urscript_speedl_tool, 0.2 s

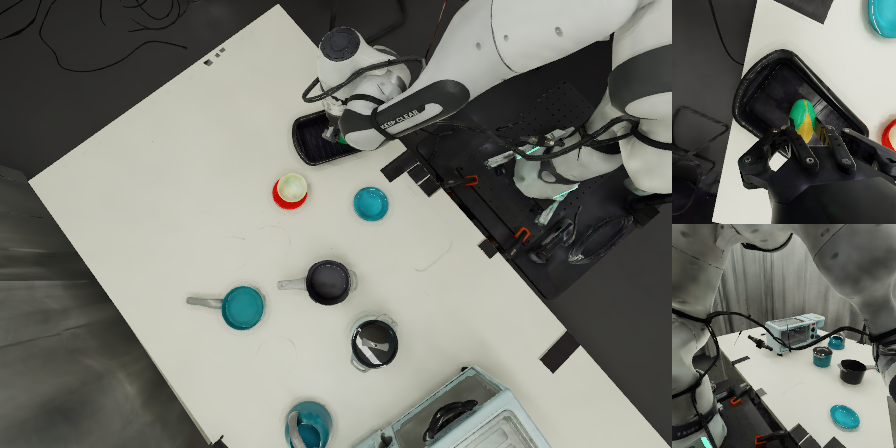R 11 824 382, 2 100 1, -51 2 -86, 37. Camera 869, 0 99 14, 100 0 0

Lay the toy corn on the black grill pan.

speedl(in_tool([-0.001, 0.000, -0.002, 0.00, 0.00, 0.00]), a=5)
rq_move(253)
